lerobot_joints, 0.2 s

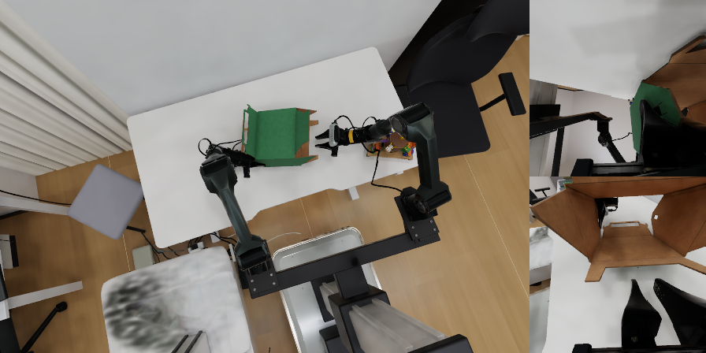R joints 10 140 -53 -63 -53 8, 356 -82 77, 28 77 -57, 93 -36 -2, 30. L joints 6 153 -88 -51 69 -27, 339 173 49, -29 -77 -57, 94 -34 -1, 3. Camera 42 257 1255, 20 -6 -98, -29 -96 0
{"right_j1.pos": 10.0, "right_j2.pos": 140.4, "right_j3.pos": -53.4, "right_j4.pos": -62.8, "right_j5.pos": -52.6, "right_j6.pos": 7.7, "right_grip.pos": 30, "left_j1.pos": 5.6, "left_j2.pos": 152.5, "left_j3.pos": -88.2, "left_j4.pos": -51.3, "left_j5.pos": 68.7, "left_j6.pos": -26.6, "left_grip.pos": 3}

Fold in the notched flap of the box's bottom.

{"right_j1.pos": 10.1, "right_j2.pos": 140.7, "right_j3.pos": -53.9, "right_j4.pos": -62.9, "right_j5.pos": -52.8, "right_j6.pos": 7.3, "right_grip.pos": 30, "left_j1.pos": 5.6, "left_j2.pos": 152.5, "left_j3.pos": -88.2, "left_j4.pos": -51.3, "left_j5.pos": 68.7, "left_j6.pos": -26.6, "left_grip.pos": 0}
